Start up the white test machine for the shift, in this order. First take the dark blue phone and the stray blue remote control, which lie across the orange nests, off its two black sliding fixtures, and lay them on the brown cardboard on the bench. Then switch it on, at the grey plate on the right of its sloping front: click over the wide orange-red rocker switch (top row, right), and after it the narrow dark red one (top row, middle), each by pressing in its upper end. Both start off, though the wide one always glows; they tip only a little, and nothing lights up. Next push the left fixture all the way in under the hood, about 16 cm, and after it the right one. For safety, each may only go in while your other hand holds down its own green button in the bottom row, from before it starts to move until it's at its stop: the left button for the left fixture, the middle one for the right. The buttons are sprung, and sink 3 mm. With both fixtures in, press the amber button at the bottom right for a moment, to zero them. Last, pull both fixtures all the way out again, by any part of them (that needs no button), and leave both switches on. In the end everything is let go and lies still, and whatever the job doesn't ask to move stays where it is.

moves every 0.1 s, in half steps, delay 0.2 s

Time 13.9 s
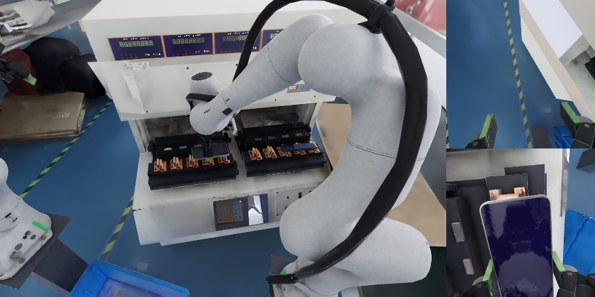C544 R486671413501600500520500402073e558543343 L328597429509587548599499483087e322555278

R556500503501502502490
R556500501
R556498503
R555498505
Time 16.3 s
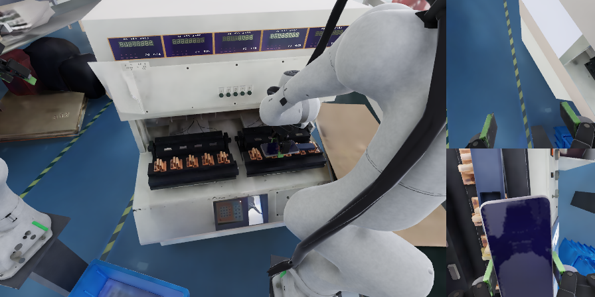C544 R559671418501600500518499402073e570533326 L328597429509587548599499483087e322555278

R558500506
R556500507
R555500505
R558500506
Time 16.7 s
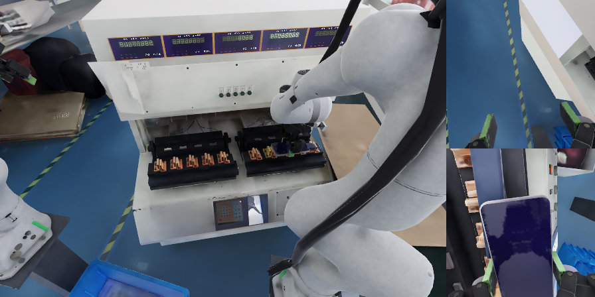C544 R572671419501600500518500402073e572534325 L328597429509587548599499483087e322555278

R558500506
R558500506
R558502506
R560500507
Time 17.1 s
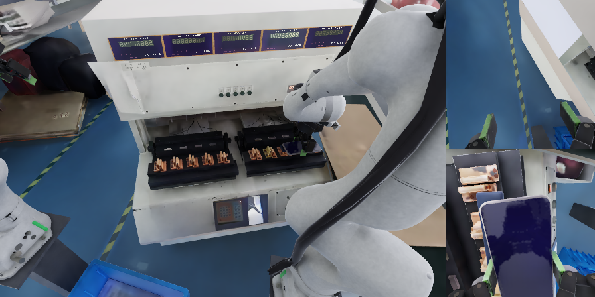C544 R584671420501600500518500402073e576534326 L328597429509587548599499483087e322555278

R558500506
R558502506
R558502506
R560498506
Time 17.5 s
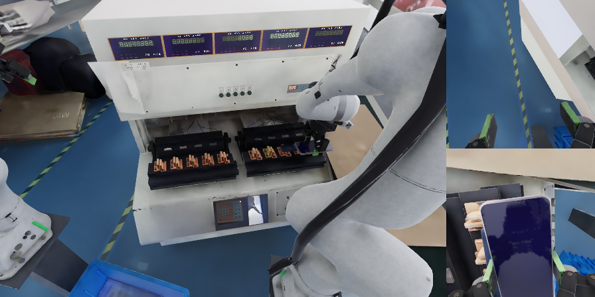C544 R596671421500600500518500402073e580536327 L328597429509587548599499483087e322555278

R560500506
R560500507
R558500506500502500490
R560502506
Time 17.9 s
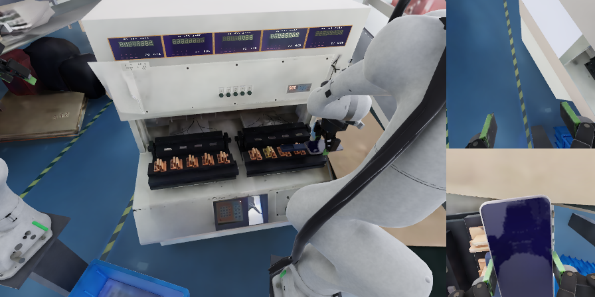C544 R608671422500600500518500402073e584537328 L328597429509587548599499483087e322555278

R560502507
R560500506
R560504506
R558506508
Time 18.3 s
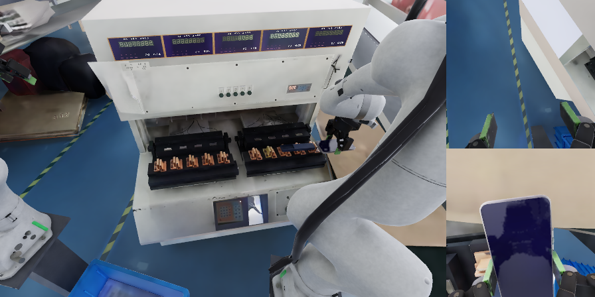C544 R621671423500600500517500401073e589540329 L328597429509587548599499483087e322555278

R558504506
R560510506
R560512506
R557512504
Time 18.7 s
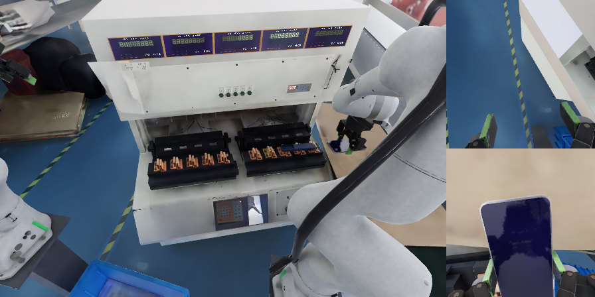C544 R633672423500600500517500401073e594543331 L328597429509587548599499483087e322555278

R557516504
R558518506
R556518507
R556522507
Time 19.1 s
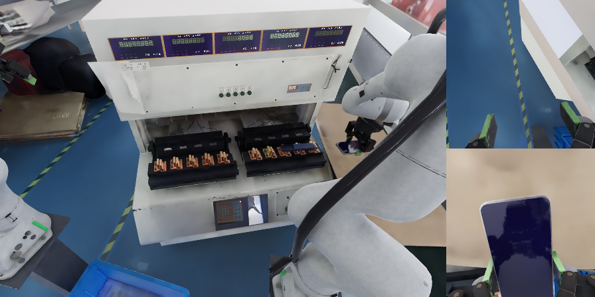C544 R644675424500600500517500401073e599547333 L328597429509587548599499483087e322555278

R556524507
R564530506
R563532504
R549532505
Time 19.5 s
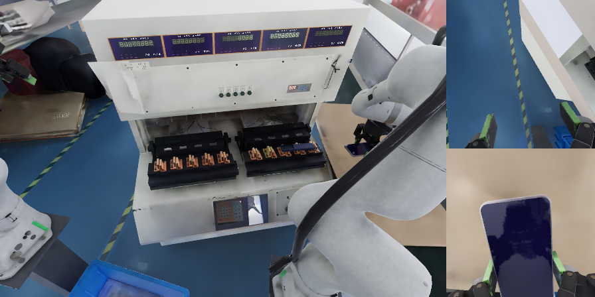C544 R656680425500600500517500401073e605553336 L328597429509587548599499483087e322555278

R538532505
R525534504
R518532502
R511526502
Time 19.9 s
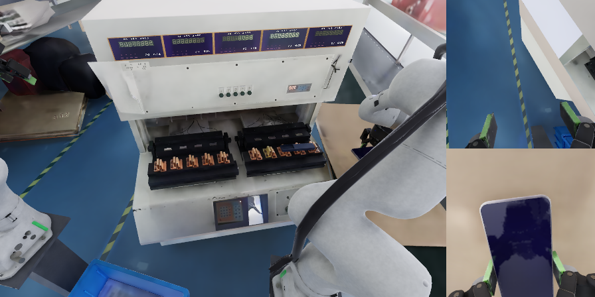C544 R666687426500600500517500401073e611560339 L328597429509587548599499483087e322555278

R510522503
R507520502
R505518502
R503516503
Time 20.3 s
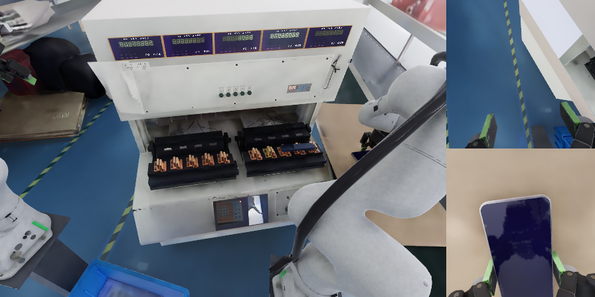C544 R668692426500600500517500401073e613564341 L328597429509587548599499483087e322555278

R503514503
R503514501
R504514500
R503512501499502498514
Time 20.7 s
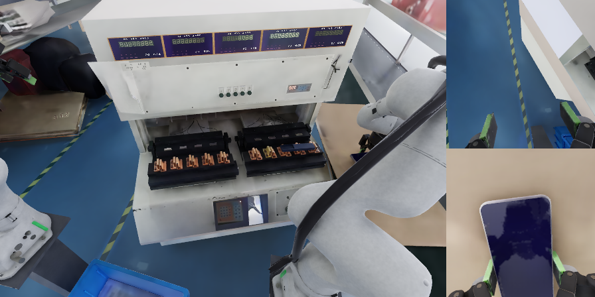C544 R668695426500600500517500401073e614566342 L328597429509587548599499483087e322555278

R503512501499502498514
R503508501499500498514
R503506501500500500509
R504504500
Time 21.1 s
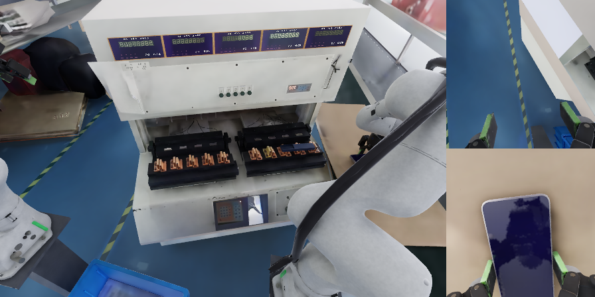C544 R668697426500600499516500401081e614567342 L328597429509587548599499483087e322555278

hold
hold
hold
hold
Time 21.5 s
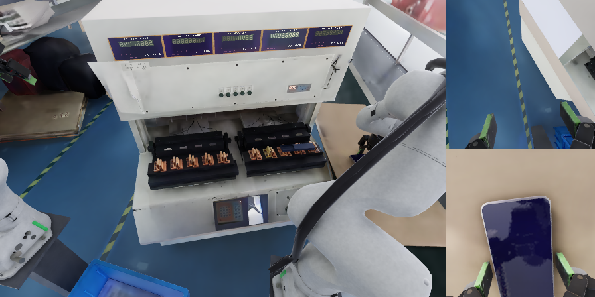C544 R668697426500600500516500401087e614567342 L328597429509587548599499483087e322555278

hold
R500482500
R500462500
R491436499
R484428497
R466432495500502500470
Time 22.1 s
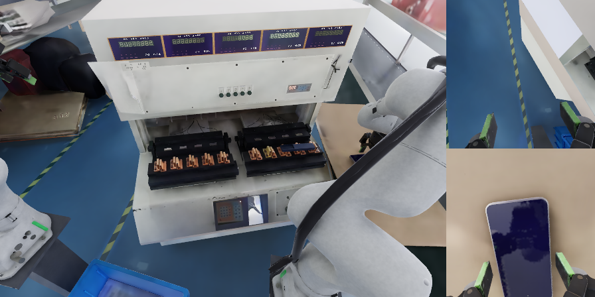C544 R668692426500600500516500401087e613564342 L328597429509587548599499483087e322555278

R456438495500502500470
R441456496500502500473
R437468498500502500482
R435480498500502500491
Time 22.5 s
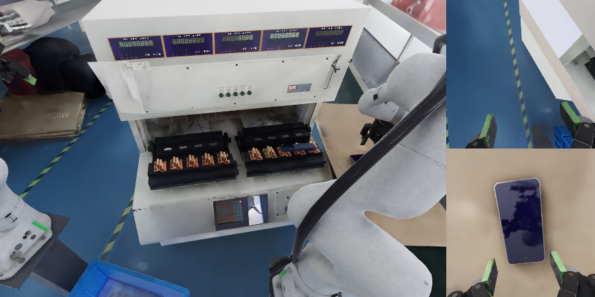C544 R661679426500600500515500401070e606555338 L328597429509587548599499483087e322555278

R436482500
R435484498
R435484498500502500500
R434486499
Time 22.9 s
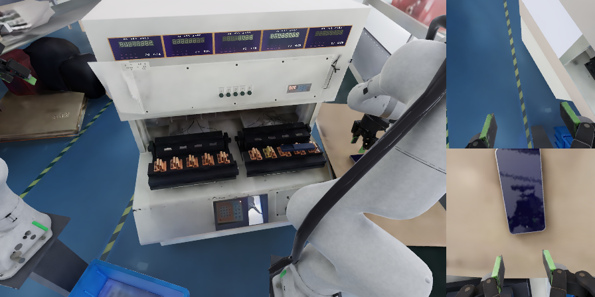C544 R648674427500600499514500401057e599549336 L328597429509587548599499483087e322555278

R434486501502502499500
R434488499501504497500
R434490499
R432490500
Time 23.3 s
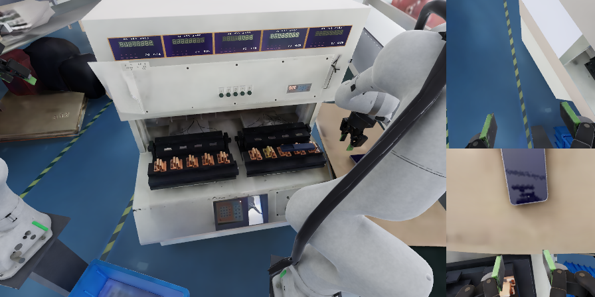C544 R634671427500600500513500401057e593544334 L328597429509587548599499483087e322555278

R434492501
R436494500
R434494501500502500500
R432496502
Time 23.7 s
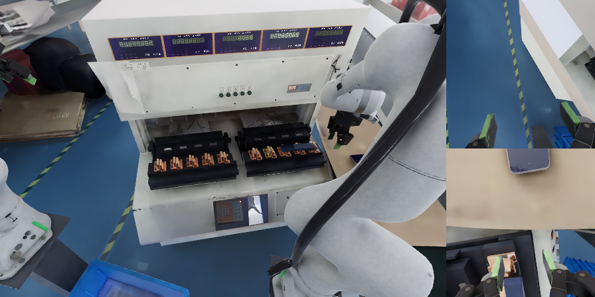C544 R620669428500600499512499401057e587541333 L328597429509587548599499483087e322555278

R434496501500502500500
R436496500
R436496500502502499500
R442496500
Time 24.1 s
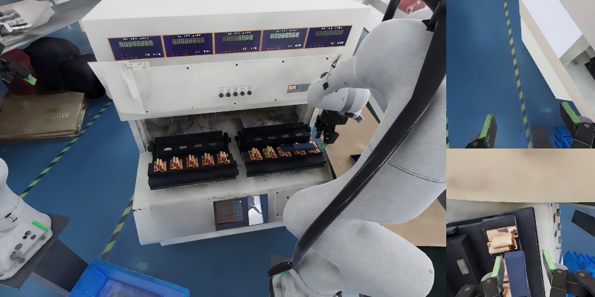C544 R606668429500600499511499401057e582539332 L328597429509587548599499483087e322555278

R449498500
R461498499500502500500
R466498500
R472498500
